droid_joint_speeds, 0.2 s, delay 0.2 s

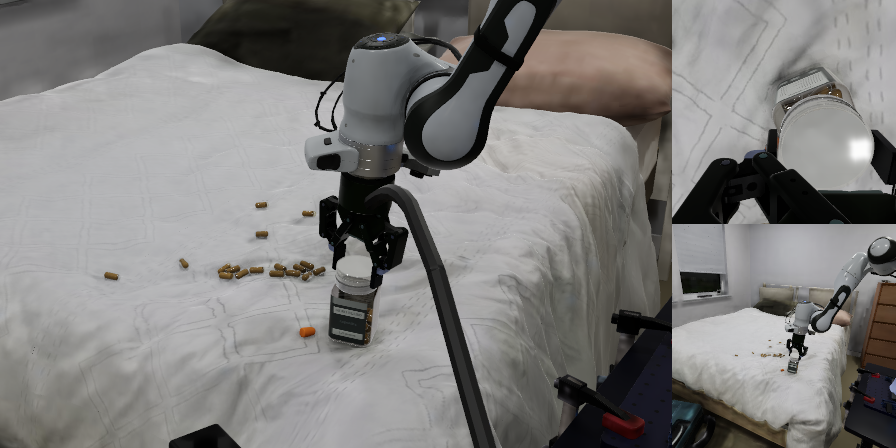R joints -36 35 30 -124 -47 156 -55, 576 -22 107, 12 -3 -99, -99 10 -12, 68. Camera -73 971 687, 52 -76 -39, -82 -57 0

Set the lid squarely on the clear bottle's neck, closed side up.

[0.10, -0.03, -0.10, 0.00, 0.07, 0.02, 0.56, 0.69]
